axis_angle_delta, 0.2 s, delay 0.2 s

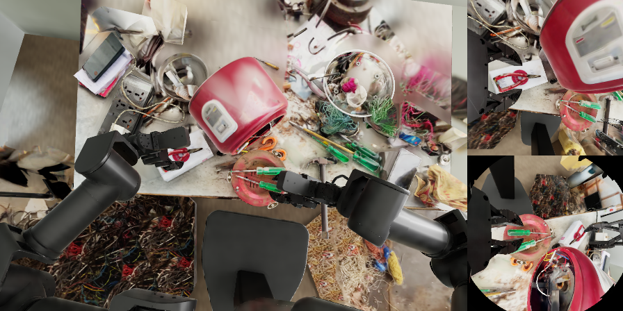R 292 27 126, 7 49 -87, 99 -14 0, 33. L 359 348 120, 15 -27 -95, -94 -33 -5, 64. Camera 228 148 975, 17 2 -99, 14 -99 0

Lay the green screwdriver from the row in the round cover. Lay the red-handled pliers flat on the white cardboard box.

right position: 0.1 -0.1 0.5; rotation: 0.32 -0.92 -0.24 0.2; gripper: 3.4
left position: -0.4 0.7 0.4; rotation: 0.67 0.60 -0.43 0.1; gripper: 6.5
